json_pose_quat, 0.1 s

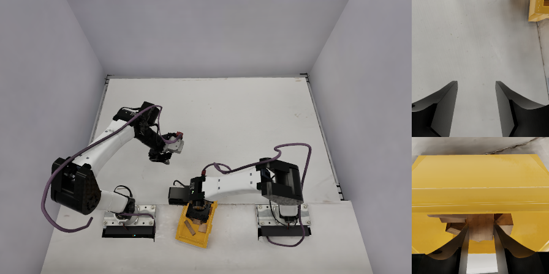R -21 35 50, -2 0 -100, -26 -96 0, 30. L 200 143 152, -17 -62 -77, -97 24 2, 50. Camera -164 -6 964, 48 1 -88, 0 -100 -1
{"right": {"position": [-0.021, 0.035, 0.050], "rotation": [0.000, -0.991, 0.133, 0.012], "gripper": 0.030}, "left": {"position": [0.200, 0.143, 0.152], "rotation": [0.272, 0.580, -0.741, 0.203], "gripper": 0.050}}

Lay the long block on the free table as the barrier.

{"right": {"position": [-0.027, 0.035, 0.053], "rotation": [-0.001, -0.991, 0.132, 0.012], "gripper": 0.016}, "left": {"position": [0.196, 0.144, 0.157], "rotation": [0.272, 0.582, -0.740, 0.201], "gripper": 0.049}}
